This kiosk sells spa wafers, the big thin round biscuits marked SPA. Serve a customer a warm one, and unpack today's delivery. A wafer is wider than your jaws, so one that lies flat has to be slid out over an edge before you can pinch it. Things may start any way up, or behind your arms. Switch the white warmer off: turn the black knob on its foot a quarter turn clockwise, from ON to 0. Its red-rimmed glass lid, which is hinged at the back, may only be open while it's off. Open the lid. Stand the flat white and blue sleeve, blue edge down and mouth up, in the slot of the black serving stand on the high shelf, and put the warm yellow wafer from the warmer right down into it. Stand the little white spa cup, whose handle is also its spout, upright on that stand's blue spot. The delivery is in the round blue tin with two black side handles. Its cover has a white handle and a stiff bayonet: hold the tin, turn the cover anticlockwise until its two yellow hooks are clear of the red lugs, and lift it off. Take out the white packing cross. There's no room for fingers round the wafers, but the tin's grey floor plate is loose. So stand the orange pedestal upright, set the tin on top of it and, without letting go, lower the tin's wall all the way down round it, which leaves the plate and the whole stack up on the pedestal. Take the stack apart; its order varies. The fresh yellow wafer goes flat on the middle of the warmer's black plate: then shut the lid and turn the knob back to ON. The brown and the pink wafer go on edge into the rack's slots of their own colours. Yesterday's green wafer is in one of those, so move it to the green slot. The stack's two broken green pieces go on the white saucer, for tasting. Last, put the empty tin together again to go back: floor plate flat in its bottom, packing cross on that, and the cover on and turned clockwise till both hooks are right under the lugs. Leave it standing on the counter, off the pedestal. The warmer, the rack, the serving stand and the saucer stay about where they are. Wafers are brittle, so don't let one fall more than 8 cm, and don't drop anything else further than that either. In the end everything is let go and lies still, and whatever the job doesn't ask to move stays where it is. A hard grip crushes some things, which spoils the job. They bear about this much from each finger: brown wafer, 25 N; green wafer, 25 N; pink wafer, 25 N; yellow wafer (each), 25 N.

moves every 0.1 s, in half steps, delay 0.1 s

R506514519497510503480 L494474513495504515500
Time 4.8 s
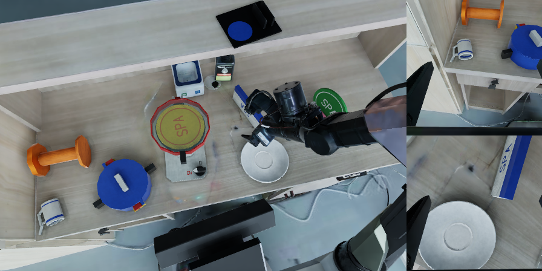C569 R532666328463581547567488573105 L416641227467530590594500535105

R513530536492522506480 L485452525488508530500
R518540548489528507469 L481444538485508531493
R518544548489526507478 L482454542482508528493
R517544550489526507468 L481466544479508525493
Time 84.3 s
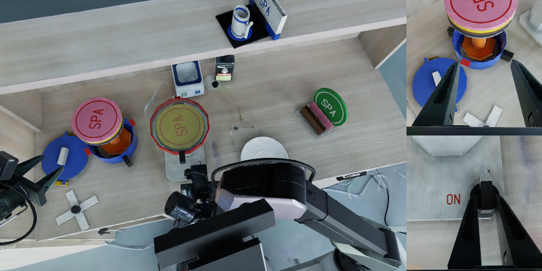C569 R494692300492558581600501509020 L411645293537549579590501457050

hold
hold
hold
hold
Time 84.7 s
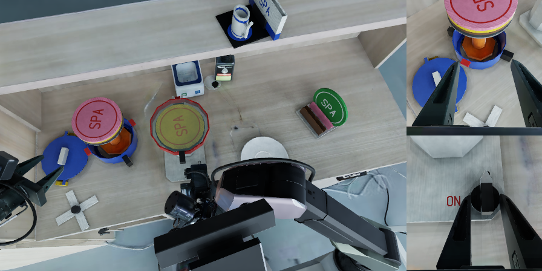C569 R494692300492558581600501508026 L411645293537549579590501457050

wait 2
R503492486
R503482473
R501476466
R496470463
R495478477
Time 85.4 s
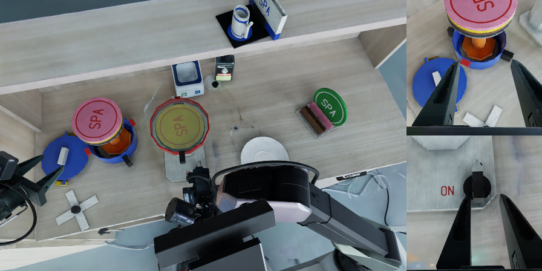C569 R496690296494559581600500507026 L411645293537549579590501457050

R492486491
R494492498
R496494501
R496494501
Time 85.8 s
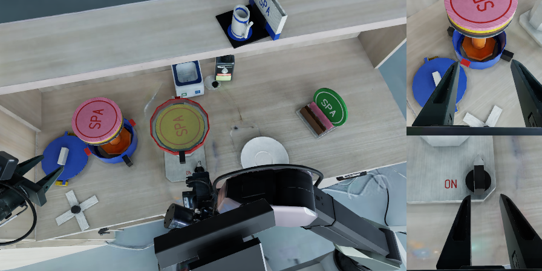C569 R495689294493558581600500508026 L411645293537549579590501457050

R496496501
R496496501
hold
hold
hold
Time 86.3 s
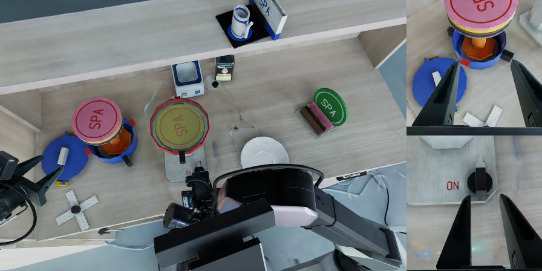C569 R495688294493558581600501508026 L411645293537549579590501457050

hold
R490452492508490503500
R480404489513478504500
R468382487523486514500
R466386493530502518500
R460396501529508508500
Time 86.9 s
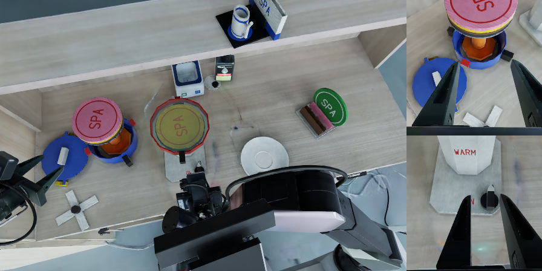C569 R491670293485547587599503516026 L411645293537549579590501457050

R453396509526512498500
R465434509515510501500
R483478501503504505500
R498504499
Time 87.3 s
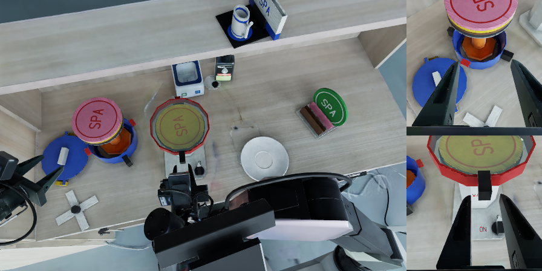C569 R484654294490533594599502510026 L411645293537549579590501457050

R501504498
hold
hold
R497512514
R497520528
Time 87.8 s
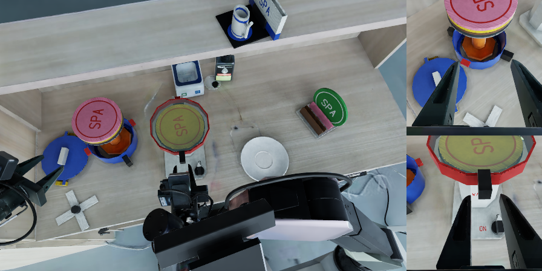C569 R484654294490534594599501510026 L411645293537549579590501457050

R499524534
R504524537
R504516520499500497484
R504510508501500498484
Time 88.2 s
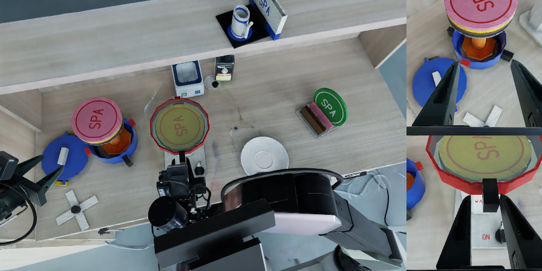C569 R483656299489534594599502511023 L411645293537549579590501457050

R502506501501498498491
R498506499
R496506499
R496506499
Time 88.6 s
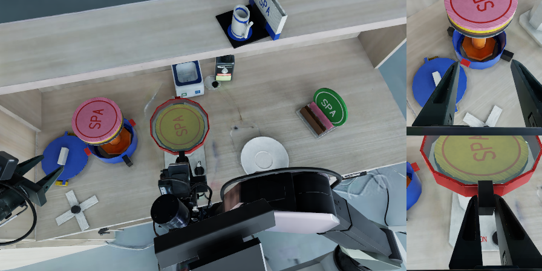C569 R484657300490533594600501510014 L411645293537549579590501457050

R496506499498498499507
R496506499
R497462509
R496420518
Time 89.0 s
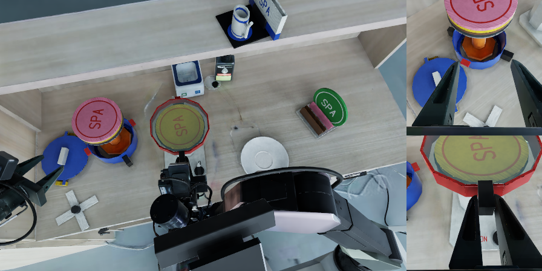C569 R483657300490534594599500511014 L411645293537549579590501457050

R494386536
R494368551501504511500
R494378568501504509500
R497390577502504507500
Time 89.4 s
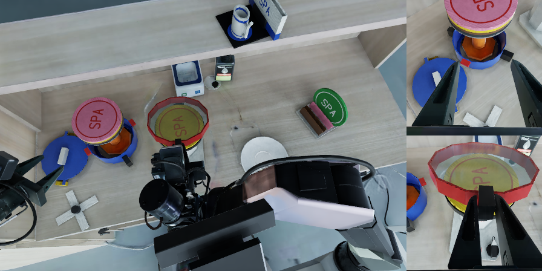C569 R482640305489535593599497513015 L411645293537549579590501457050

R497412577502504507500
R499430573
R494446568
R494452568
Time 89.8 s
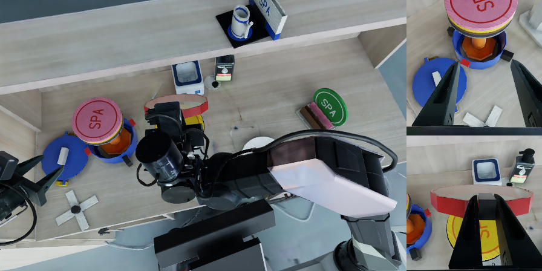C569 R481625319489534593599500511014 L411645293537549579590501457050

R493460571
R492466573
R492476573
R492482575
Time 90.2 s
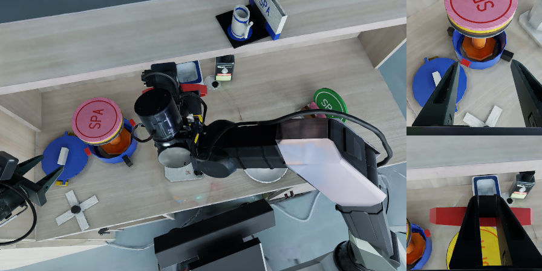C569 R480618333489534593599501511014 L411645293537549579590501457050

R494490576
R492496573
R494502568
R494506563
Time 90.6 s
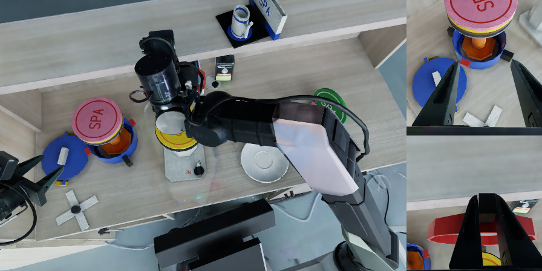C569 R478617347489534593599501512014 L411645293537549579590501457050

R496506539
R499504515
R503502503501502498520
R502502501501502498520
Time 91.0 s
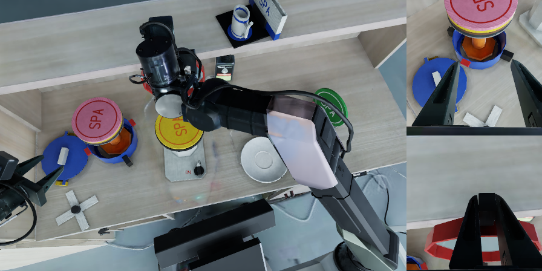C569 R477617354489534593599502512018 L411645293537549579590501457050

R504500501501502498512
R504498501
R504496501
R504498501
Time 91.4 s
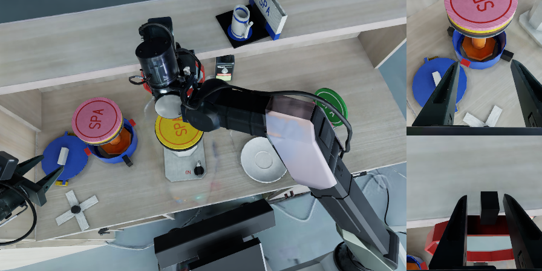C569 R477617354489534593599501512033 L411645293537549579590501457050

hold
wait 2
R503492472
R506486443
R512480428
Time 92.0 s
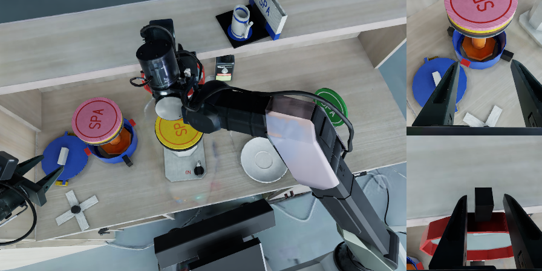C569 R478618352491534594600499510033 L411645293537549579590501457050

R520474429497496503500
R544488449493496502500
R563496464489494501500
R573502472487494500500
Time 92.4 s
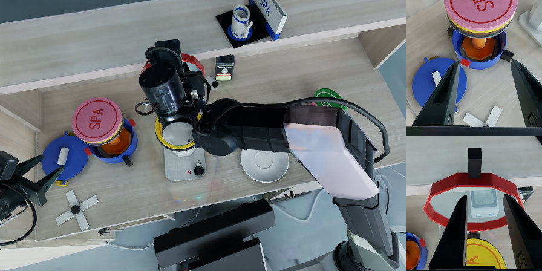C569 R483617339488537592599500513033 L411645293537549579590501457050

R575502472489494501500
R578502475489494501500
R576504475489494501500
R576504475489496501500
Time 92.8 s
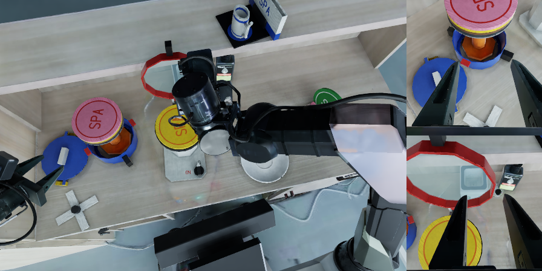C569 R495620333484545588598500518033 L411645293537549579590501457050

R577506473487496500500
R577506473488494498500
R576504475490496499500
R576506475489496501500
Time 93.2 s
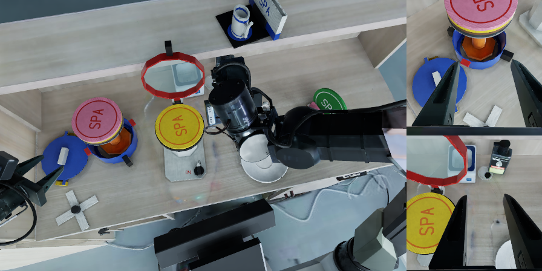C569 R509623328481553583597500522033 L411645293537549579590501457050

R575508472487494500500
R577508473489496501500
R575506472489496501500
R575508472489496501500
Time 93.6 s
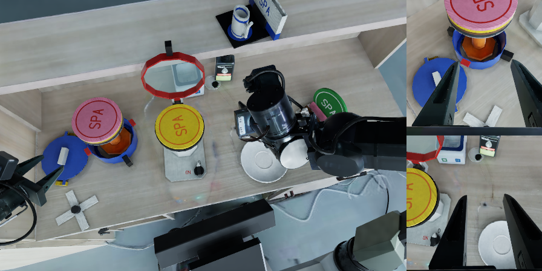C569 R522626322478560577596501527033 L411645293537549579590501457050

R574508474489496501500
R575508472489496501500
R575508472489496501500
R575508472489496501500
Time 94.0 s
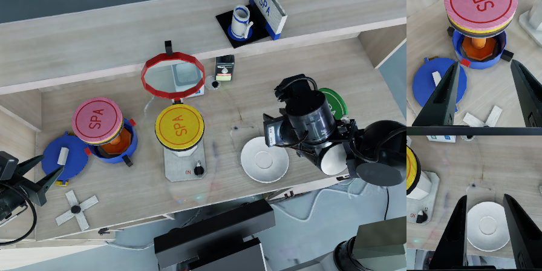C569 R535629317475567570595503531033 L411645293537549579590501457050

R577508473489498501500
R577508473489498501500
R574510474491498501500
R574516481495498503500
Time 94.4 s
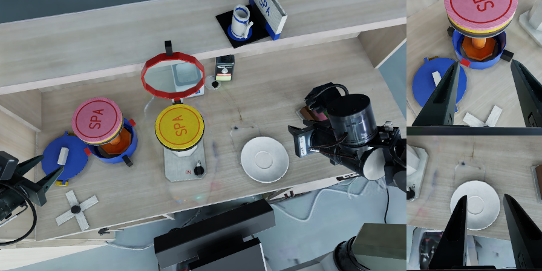C569 R549632311472573563594505535033 L411645293537549579590501457050

R574522487495498503500
R572530499500502506496
R569536508506504508500
R564550517508506509500
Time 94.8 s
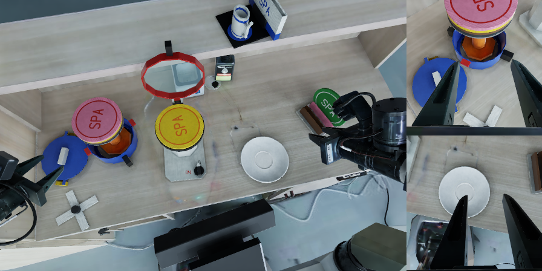C569 R561637309466573559591510540031 L411645293537549579590501457050

R559556524509506511500
R553560530507504511500
R551564532506506508500
R550562534502504507500
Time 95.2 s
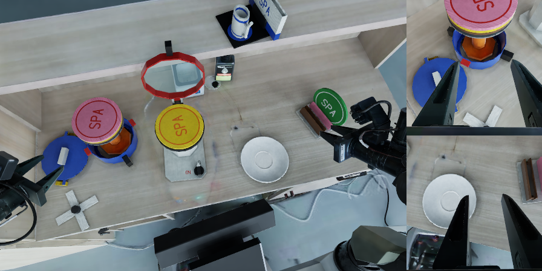C569 R570645315460564566590513542030 L411645293537549579590501457050

R550562534499500504500
R553558537494500498500
R555554537491498495500
R556544542488496492500
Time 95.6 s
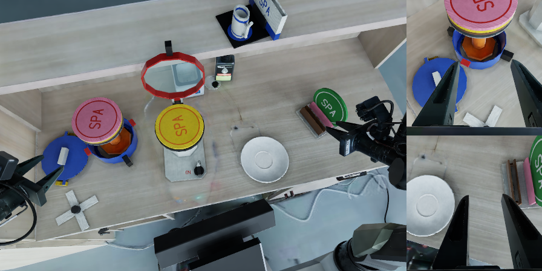C569 R579655322459563566589512544030 L411645293537549579590501457050

R559536545487496487500
R554528541489496488500
R547524537489498488500
R539520530491498490500
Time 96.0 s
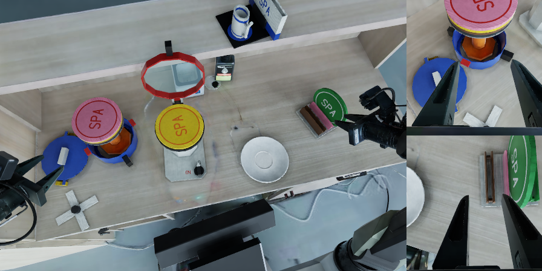C569 R589661329462571560588507548030 L411645293537549579590501457050

R523510518496498494500
R520508515496500494500
R518508515496498494500
R520508515497498495500
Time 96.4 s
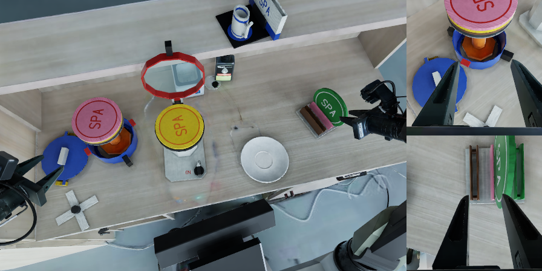C569 R594664333465575556587504549030 L411645293537549579590501457050

R517508512497500497500
R516508510497500497500
R515506511497498497500
R515506511497500497500
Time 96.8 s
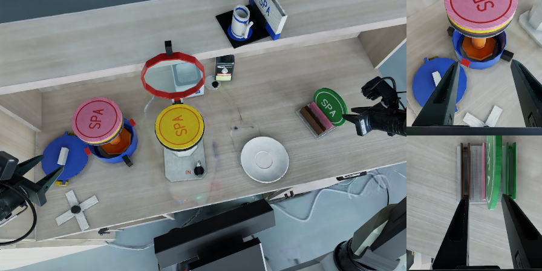C569 R597665335466577554586502551030 L411645293537549579590501457050

R515506511497500495500
R509504505
R503502503
hold
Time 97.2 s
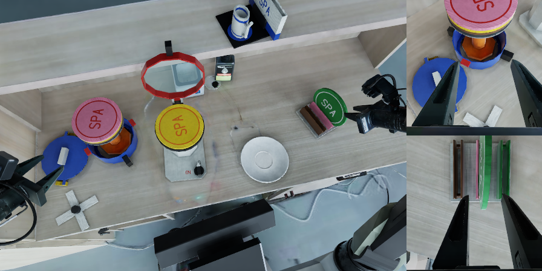C569 R599666336468578553586500551030 L411645293537549579590501457050

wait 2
R496516511499502502493 L521504511498494499500
R492530523499502502493 L541508522496488499500
R488538523497500501495 L561510527497488497500
R483540520 L561510527497488495500
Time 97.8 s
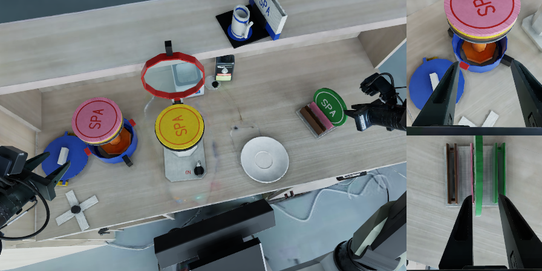C569 R599668339469578554587500549023 L415645297531550581593500463050

R490526511497500501483 L563510527497490495494
R495512503500500500484 L561512527497488497494
R498502499500500500494 L561512527497488497493
L563512525497490495500
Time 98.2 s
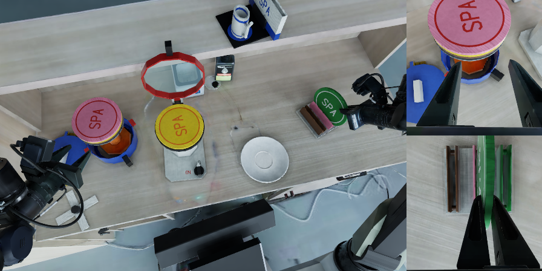C569 R597672341469579553587501549006 L426647302523551583597498474045

R500472500 L559512526496490494495
R500442500 L553512524495490496500
R501436504503500499507 L540506520499494497500
R508442513506498500500 L544506521499492497500
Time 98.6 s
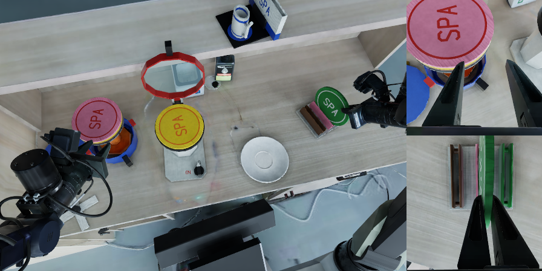C569 R597668341469580551587503549006 L436649307518553583598494482040

R520458515 L548508527497486497500
R538470525 L561508531497488495494
R547480530 L561510531497488495494
R537502523 L562514529495488496494
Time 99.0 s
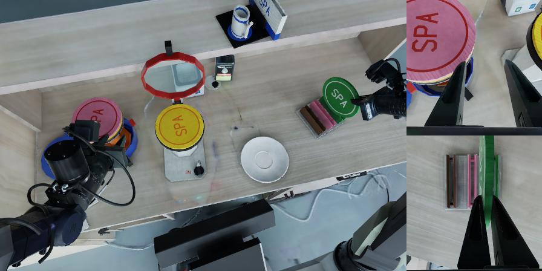C569 R601661344468579552586501550006 L444650312510553584599491493036

R521520511 L560514529495488496500
R507516504 L556510527497490497495
R504506501 L547508522497492497500
L540508520497492497500
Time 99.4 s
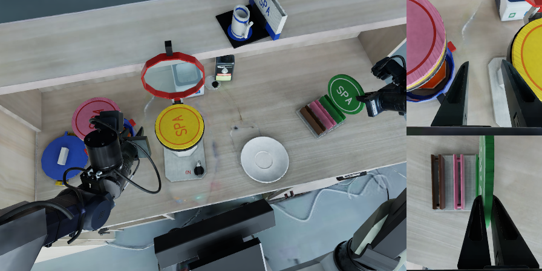C569 R605663346469579552587501550006 L455653317504556583599489502030

L523504512
L520504509500498500500
L516504508498496499500
L520504509499496497500
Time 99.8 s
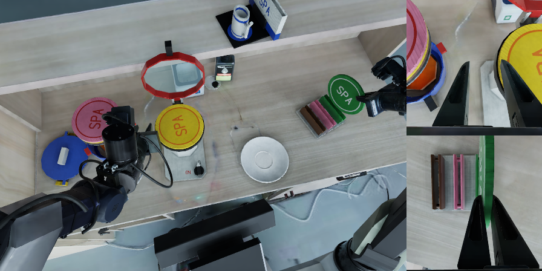C569 R605663346469579553587501550006 L459653320502556583599488506029

L516504508498496499500
L515506507498496499500
L516504508
L516504508498496499500
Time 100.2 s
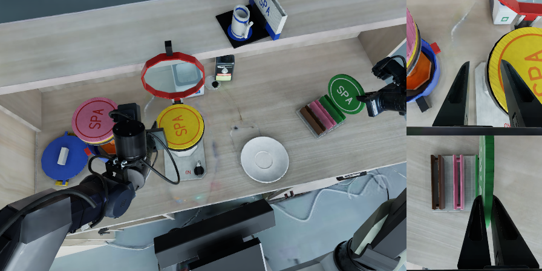C569 R605663346469579553587501550006 L462654321500557582599487509029

L511504506
L508502503
hold
hold
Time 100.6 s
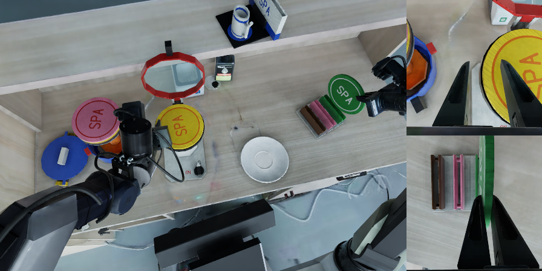C569 R605663346469579553587501550006 L464654322499558582599487511029

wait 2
R498502499
R498508499
R498512499
R498516499
R499518497
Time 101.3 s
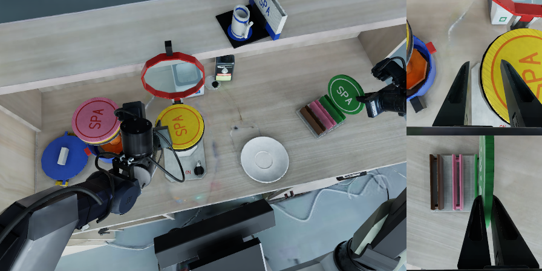C569 R605664346469579553587500550006 L464654322499558582599487511029

R499520497
R498520499
R498518499
R501518498
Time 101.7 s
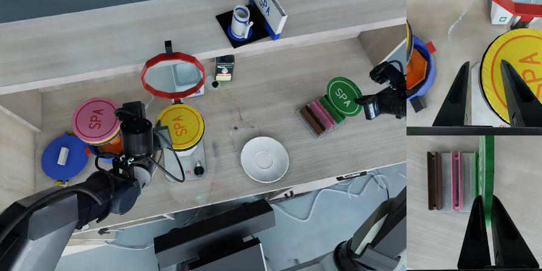C569 R605666346469578554587501550006 L464654322499558582599487511029

R502518501
R502520501
R502520501
R503520499
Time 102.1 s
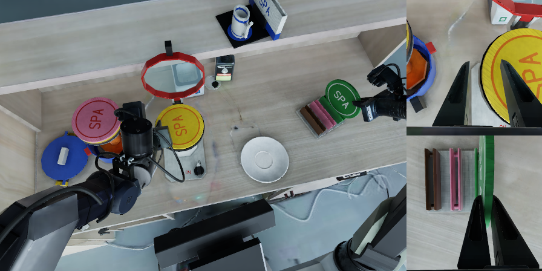C569 R606669346468578553587501550006 L464654322499558582599487511029

R503518499
R502518501
R502512501
R500508500
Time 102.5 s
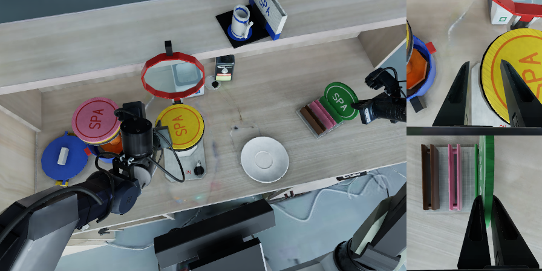C569 R606672346468578553587501550006 L464654322499558582599487511029

R500506500
R502506501
R502506501
R502504501
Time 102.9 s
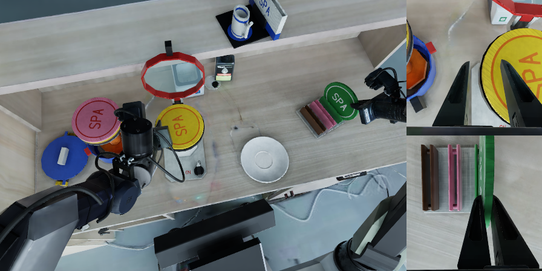C569 R606672346468578554587501550006 L464654322499558582599487511029

R503504499
R503504499
R503504499
R501504498
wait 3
R500502500500502500517 L509514499
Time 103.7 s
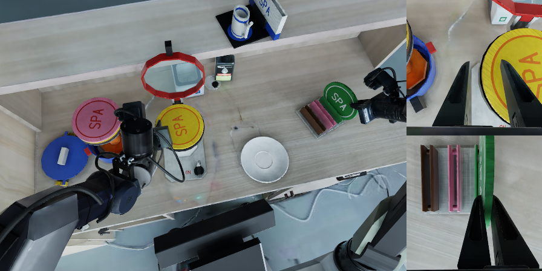C569 R605672346468578554587501550006 L464654322499558582599487511029

R500502500500502500517 L517528499501502503500
R494496500501500503510 L518534498
R497492503 L509532497
R504468487504498501500 L503516499
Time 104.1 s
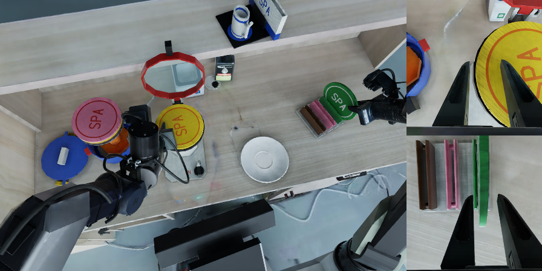C569 R606674345470580553588501548022 L467659322499557582599487510029

R510446470504496501500 L500506500
R514450477 L499504497
R487458489516488497500 L519504500
R460464495526474498500 L540504501
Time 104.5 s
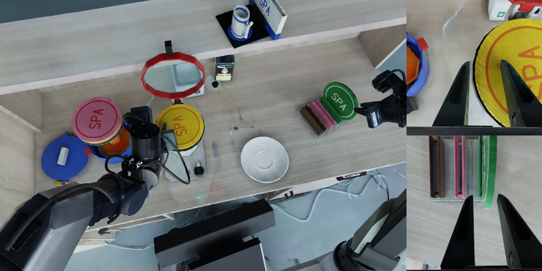C569 R606667341467578553586501552022 L467659322498557582599488511029

R446466490527470501500 L556504502
R444466490527470501500 L559506501
R442468489527470501500 L536506499
R442470489527470501500 L515506499
